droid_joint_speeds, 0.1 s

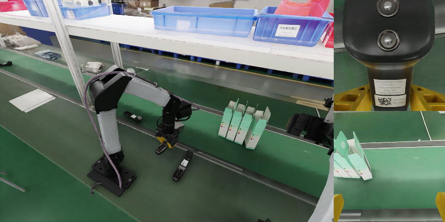R joints -18 51 64 -48 -16 -9, 274 -321 307, 84 2 -55, 1 -100 -2, 94. L joints -32 95 58 -57 0 -22, 223 146 46, -4 4 -100, -16 -99 -3, 35. Camera -233 -110 636, 69 39 -61, 49 -87 0

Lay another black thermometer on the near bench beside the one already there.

[0.00, 0.00, 0.00, 0.00, 0.00, 0.00, 0.00, -0.56, -0.08, -0.14, 0.05, -0.01, -0.70, 0.75]
